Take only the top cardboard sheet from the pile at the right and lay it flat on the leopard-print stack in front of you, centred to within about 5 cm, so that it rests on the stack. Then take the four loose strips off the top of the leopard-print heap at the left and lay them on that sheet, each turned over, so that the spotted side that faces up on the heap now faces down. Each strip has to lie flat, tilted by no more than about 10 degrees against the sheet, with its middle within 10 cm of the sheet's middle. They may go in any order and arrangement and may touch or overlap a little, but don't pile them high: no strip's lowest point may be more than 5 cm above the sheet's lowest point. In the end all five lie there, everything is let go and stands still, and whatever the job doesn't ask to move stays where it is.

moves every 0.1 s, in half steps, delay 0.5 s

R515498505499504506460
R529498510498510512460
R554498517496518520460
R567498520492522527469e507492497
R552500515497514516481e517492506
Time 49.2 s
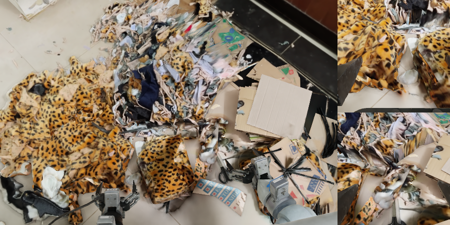C568 R557744310467557576593503538102e618670175 L457748288495559581600502505102e462671143

R550500516497512514490
R558500518493518525500
R550500514497514514500
R550498516497514514500
R559496520495520525500e507500506
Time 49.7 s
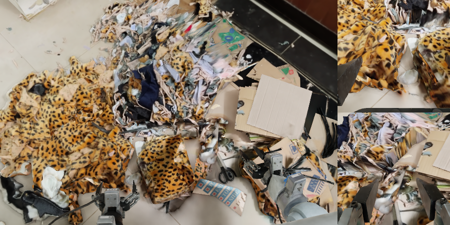C568 R566743314468554578595519526049e618670174 L457748288495559581600502505102e462671143

R550498516497514516500e515498507
R548500514495514513500
R558498518493520525500
R548498516497514516500
R551498519497514514500e509504508
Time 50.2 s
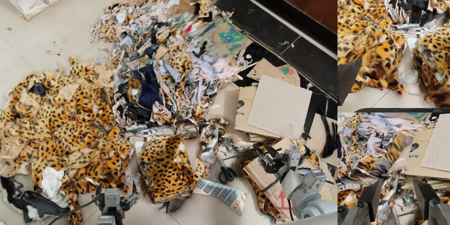C568 R577742318468551580592538512043e618670174 L457748288495559581600502505102e462671143

R559496520495520525500e508506510
R550498516497514514500
R548500516497512516500
R559496520495518525500
R552498517497514514500
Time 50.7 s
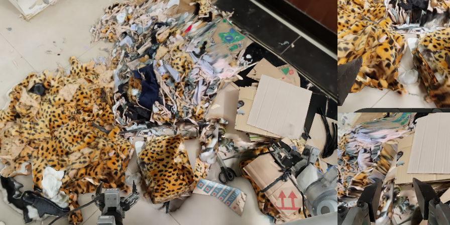C568 R590741322471550582585553498043e618671176 L457748288495559581600502505102e462671143

R550498516497516516500
R559498520493520525500e509508514
R550498516497514516500e518500514
R548498516497514514500
R558498518493520525500
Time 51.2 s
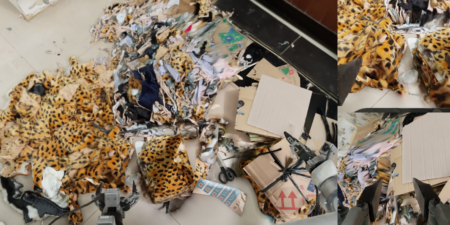C568 R603739327473548584572567485043e619673178 L457748288495559581600502505102e462671143

R548498516497514516500e518500514
R552496517497514516500e525496515
R558500518493518525500
R548500514495514513500
R547502518497514514500
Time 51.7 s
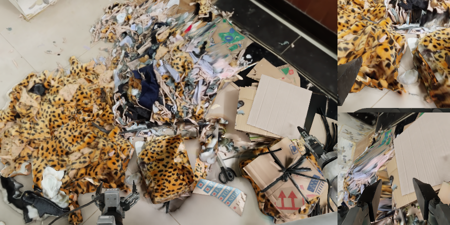C568 R614739331477547585555578472043e620674180 L457748288495559581600502505102e462671143

R557504522497518526500e529498526
R550504516496514518500e538486522
R550518514495510513500
R553528519497514522500
R555524522498514518500
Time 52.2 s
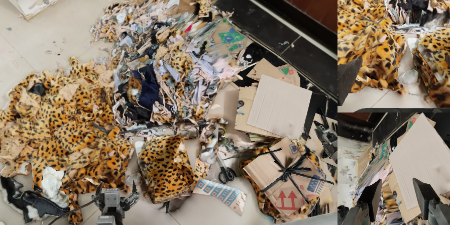C568 R627738335481547586537585462043e623676185 L457748288495559581600502505102e462671143

R541538519501508513500e529500537
R532554521504502511500e535500546
R530570514502502511500
R521548508501502506500
R511540508502500502500e520500531
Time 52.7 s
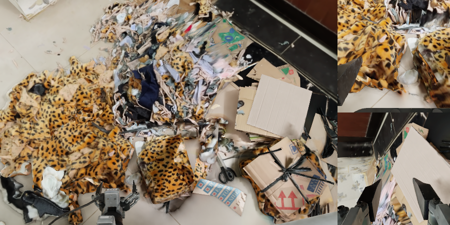C568 R640741340483545588515589457043e628677191 L457748288495559581600502505102e462671143

R506536511504498501500e526496534
R503542505502496500500
R504536503
R505526505502498500500
R503518505e518494522
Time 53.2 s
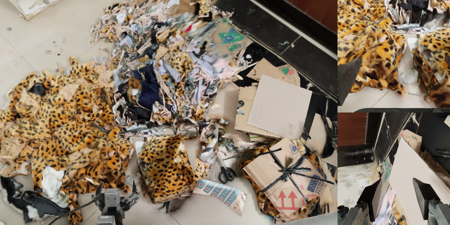C568 R647751344482541590507591460043e632680200 L457748288495559581600502505102e462671143

R504518503e520490521
R500518502502498500500
R500520502
R502520502
R500512502e515490515
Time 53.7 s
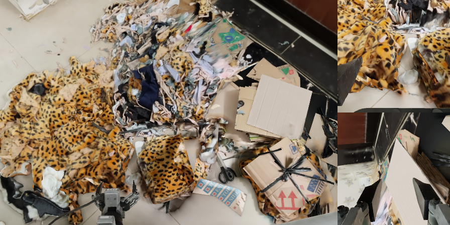C568 R648758346480538590507593463043e635680206 L457748288495559581600502505102e462671143

R498506500e516488510
R498504498
R498504498
hold
hold
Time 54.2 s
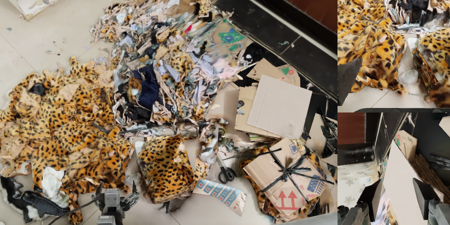C568 R648762347479536591506593464043e637680210 L457748288495559581600502505102e462671143

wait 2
R498512512502498500500
R495522525504498501500
R491536543506498501500
R487544552508498502500
R486548558507500504500
R487544561505500503500
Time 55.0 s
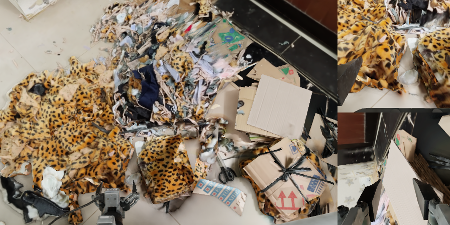C568 R648763347479536591507593464043e638679213 L457748288495559581600502505102e462671143

R488534559e481520584
R491524553e487510571
R491518543
R497510526
R494508519
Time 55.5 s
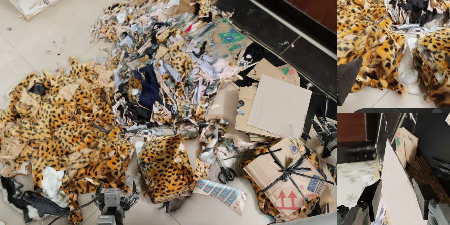C568 R645772358476531592507595470043e633687227 L457748288495559581600502505102e462671143

R494510519
R491506523
R494506519
R494504517
R495504515
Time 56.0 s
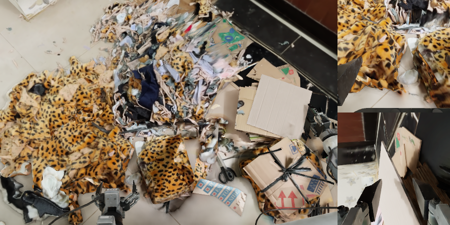C568 R643777368476530592506595471043e629690242 L457748288495559581600502505102e462671143

R493504515
R493506515
R494504511e502494519
R497500505e506494509
hold
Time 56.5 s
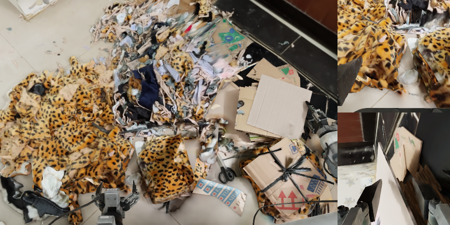C568 R642778372477530592506595471043e627691248 L457748288495559581600502505102e462671143

hold
hold
R500492502502500500482
R500486502502500500482
R504482511504500501487
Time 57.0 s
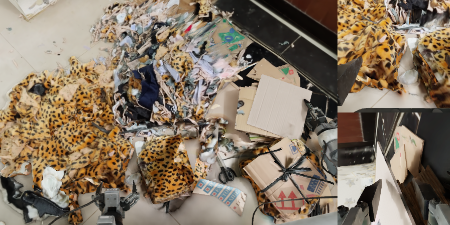C568 R641779374476530593506595471043e627691251 L457748288495559581600502505102e462671143

R507478518
R505476524508502502500
R505472526510502502500
R501470523511502504500
R498464518513504505500
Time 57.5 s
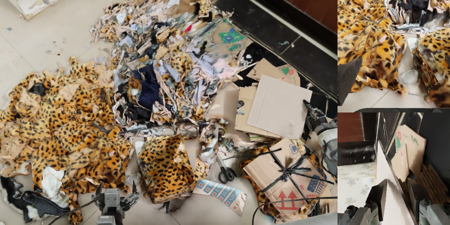C568 R641778375476529593506596471028e627690251 L457748288495559581600502505102e462671143

R494462511515502505500
R491456506517500506500
R495474503510500502500
R498492502
hold
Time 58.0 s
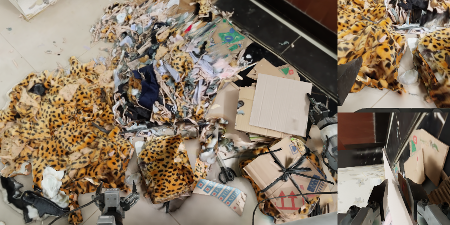C568 R642771380477521595504598479026e627690254 L457748288495559581600502505102e462671143

hold
R498494498500500502474
R497488495500500502474
R498476491500500500484
R498464489
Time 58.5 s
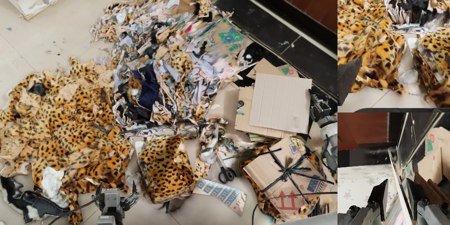C568 R641764381477513596502599487026e627690253 L457748288495559581600502505102e462671143

R491442482498500500500
R486426477
R464410468500494498498
R445410460500490498498
R430434461500488498498
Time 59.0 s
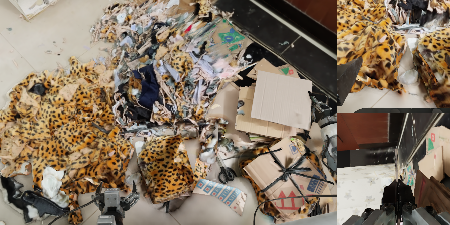C568 R641762379477514596501599486003e629689247 L457748288495559581600502505102e462671143

R427460467502486498498
R426476470502486498498
R459484483500492498498
R456492485500492498498
R443496480502488498498
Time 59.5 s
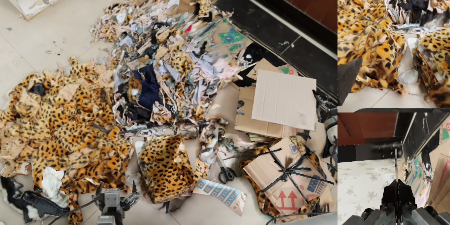C568 R634745372475516596504599484003e639682227 L457748288495559581600502505102e462671143

R426496474502486498498
R453498482500492500498
R453498482500492500498
R441498480500488498498
R426498474502486498498
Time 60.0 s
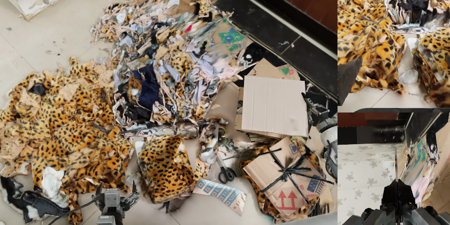C568 R620740366467516593507599486003e641679220 L457748288495559581600502505102e462671143

R454498484502492500498
R453498482500490500498
R441498480500488498498
R426498474502486498498e490508490
R455498482502492498498e489508492
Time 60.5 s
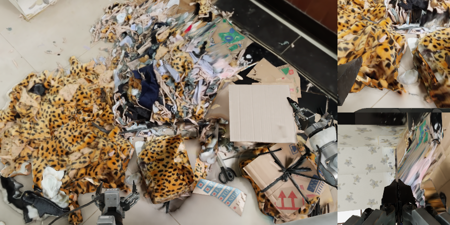C568 R606740361458515589510599488003e641678218 L457748288495559581600502505102e462671143

R455498482500492500498
R441498480500488498498
R426498474500486498498
R454498484500492500498
R454496484502492500498
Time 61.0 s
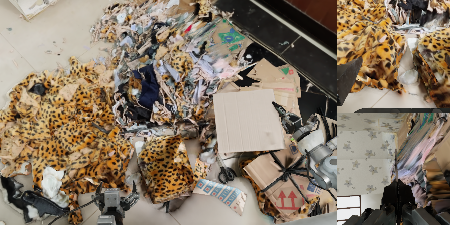C568 R592740356450515585513599490003e641679217 L457748288495559581600502505102e462671143

R441498480502488498498
R424496474502486498498
R452494486502492500498
R452496486500492500498e487512495
R441496482500488498498
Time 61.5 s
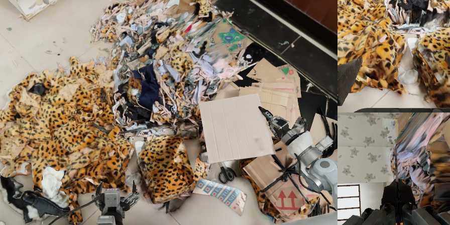C568 R579740351443515581515599492003e640679216 L457748288495559581600502505102e462671143

R427492477502486498498
R456494487502492498498
R454498486502492500498
R441500482502488498498
R426498474502486498498
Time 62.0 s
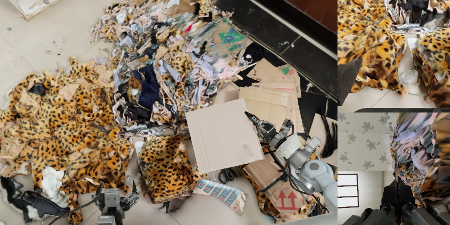C568 R565740346436516575517598494003e638681216 L457748288495559581600502505102e462671143

R452496484500492500498
R454502486500492500498
R442508484502490500498
R427512479502488500498e470526506
R454508486500492500498e477518501
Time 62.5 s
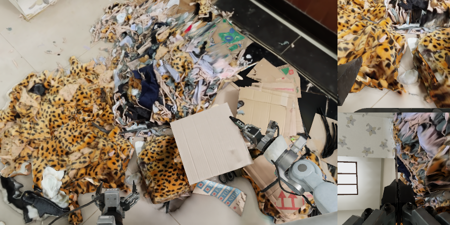C568 R551739341429516569520598498003e636683217 L457748288495559581600502505102e462671143

R457514489500494500498
R448524487502492498498
R433530480502490500498
R459518490502494500498
R465526493502496500498
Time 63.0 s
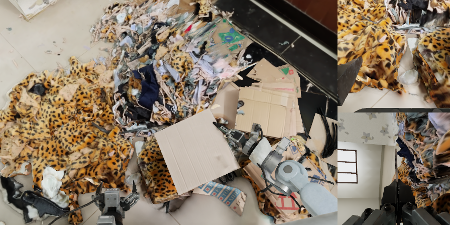C568 R537741336424515563520598501003e632687219 L457748288495559581600502505102e462671143

R457540493502494500498
R448548487500494502498
R467534493
R474528497500498500498
R476526497
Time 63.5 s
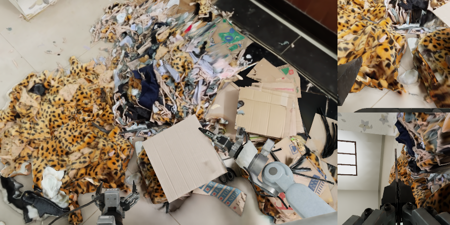C568 R525746333420515558521598504003e626691221 L457748288495559581600502505102e462671143

R476524497502498500498
R480522496
R484518499500498500498
R486514497
R488510500
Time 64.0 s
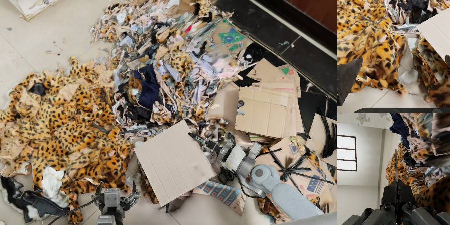C568 R516755331418514555520598505003e620696224 L457748288495559581600502505102e462671143

R488510498500498502498
R488510498
R490512500
R492506500
R496502501
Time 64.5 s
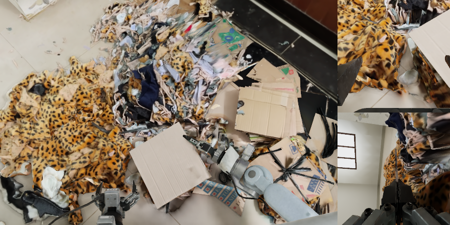C568 R512759330417514554520598506003e616698226 L457748288495559581600502505102e462671143

hold
hold
hold
hold
hold
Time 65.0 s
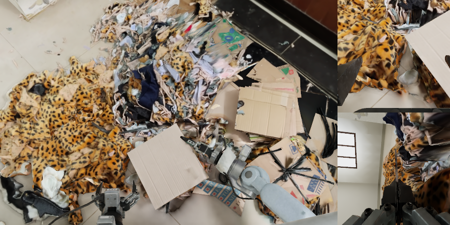C568 R510761330417513553520598506003e614699228 L457748288495559581600502505102e462671143

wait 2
R500504498498500500522 L480500508498498498500
R500508498494500499522 L462502515
R502514498490500498517 L439500526498498498500
R502516498488502498505 L431504527496496497500
R504516499488502498500 L429500528498496498500
R502516498486502499500 L433500527496496497500e464518527
R502520498484502499500 L429502528496496497500
R502518498484502499500 L433500529498496498500
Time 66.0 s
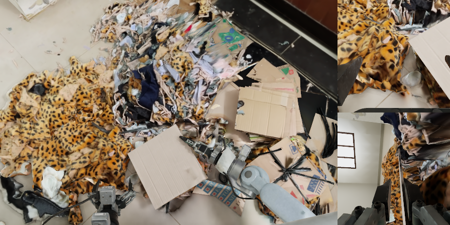C568 R510763329417515553520598503020e614699228 L452748290496560580600500505102e460672144

R504518499484502497500 L431504527496496497500
R504520499484504497500 L429504526497496495500
R502518498486504499500 L431500527498496498500
R501516496488502500500 L432502525496496497500e452506533
R504516499488502498500 L431502529497496495500e444502535
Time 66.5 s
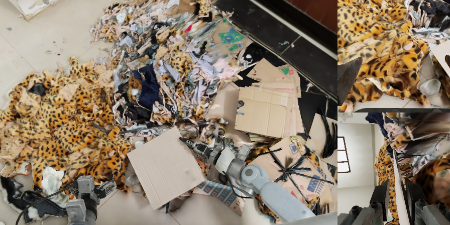C568 R510768329418523552522597491022e614699227 L436749296496562578600496509102e452677151

R504514499488502498500 L429502526496496497500
R502508500492500500500 L432504525496496497500
R502508500492500500500 L431504527497494495500
R504510501492502498500 L431502527496494497500e446492536
R509504504e514494511 L433502527496496497500e437484536
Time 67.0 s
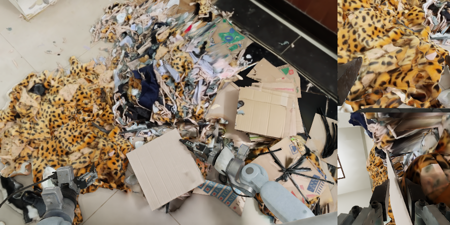C568 R511773329419531550523595478022e613700226 L420750303496565576599492512102e443681159

R513500505e520492514 L429504526496498497500
R518502504 L436506523497496495500
R521502506 L432506525497494495500
R527502508 L431504527497496495500e444478544
R531502510 L434502525496496497500e439468540
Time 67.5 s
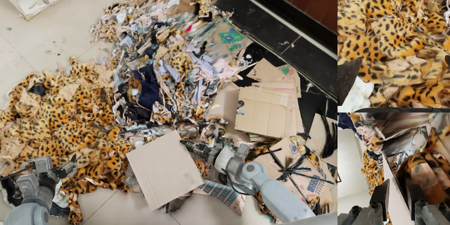C568 R511775329420536548524593471022e612700227 L404750309495567574598489516102e432681168

R532490511 L430506522494496499500
R534478511e537482510 L434510525495496495500
R534474511e541480510 L434506525497496495500
R520466504 L434510525497496495500e459476549
R508454502 L433518527497496495500e458474555
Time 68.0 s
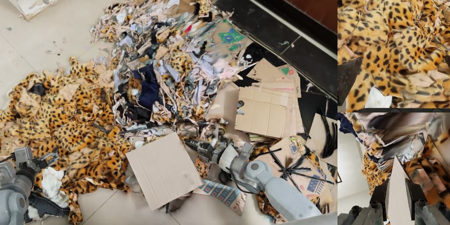C568 R516775330420536548524593471022e616698229 L388751316496569572597485520102e421678178

R506452501 L432518523496496499500
R508452502 L440530522496496497500
R508452502 L446538524
R508454502e532478503 L448538522498496498500
R506472501e527482508 L471526512e490494537
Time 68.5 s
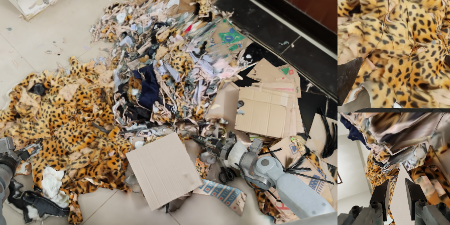C568 R522769332420536548524593471022e623695230 L372752322497571570596481523102e411674190

R503486496 L480524508e492494529
R500490498 L482530507
R502488500 L484530507
R504490499 L488524508
R504492499 L489518506
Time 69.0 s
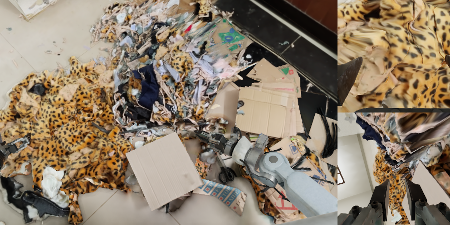C568 R524758333420536549523593471022e629691228 L359759328497572569595480525102e408674203

R504496501 L491516504
R504496501e512492509 L493516503
R506496501e512490509 L493514505
R502494500 L495514505
R500494500 L495510505
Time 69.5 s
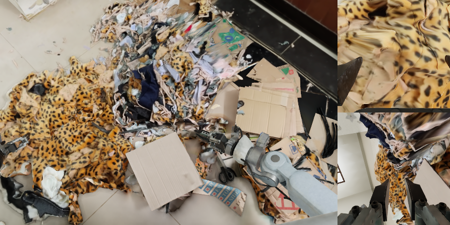C568 R524756333420535548524593471022e631689229 L356765330497573569595480526102e407675210

L498506502
hold
hold
hold
hold
